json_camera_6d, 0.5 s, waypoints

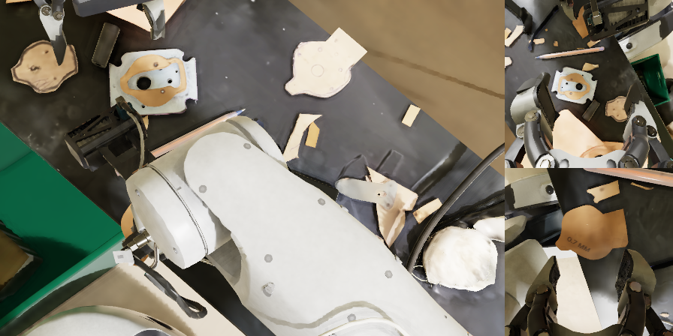R -89 63 740, -25 19 95, 78 -54 31, 70. L -136 -119 668, 14 79 60, -94 29 -16, 81. Camera 774, 0 -20 -98
{"right": {"position": [-0.089, 0.063, 0.740], "rotation": [-0.568, -0.823, 0.017, 0.784, -0.535, 0.315], "gripper": 0.070}, "left": {"position": [-0.136, -0.119, 0.668], "rotation": [0.300, 0.542, -0.785, -0.943, 0.290, -0.160], "gripper": 0.081}}

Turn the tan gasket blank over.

{"right": {"position": [-0.100, 0.060, 0.742], "rotation": [-0.801, -0.596, 0.052, 0.595, -0.785, 0.175], "gripper": 0.103}, "left": {"position": [-0.136, -0.120, 0.668], "rotation": [0.300, 0.543, -0.784, -0.944, 0.289, -0.160], "gripper": 0.081}}
